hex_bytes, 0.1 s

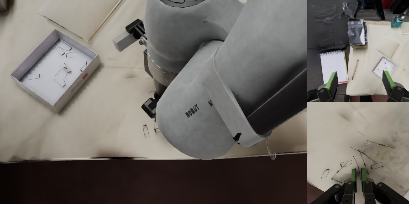R 25 677 267, -1 100 -1, 75 1 66, 12. L -367 289 361, -1 87 50, 100 -1 4, 87. Camera 689, -2 93 38, 100 2 0

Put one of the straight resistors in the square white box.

8088077DF809804803FFF7F082D82F77C7FE7B074E
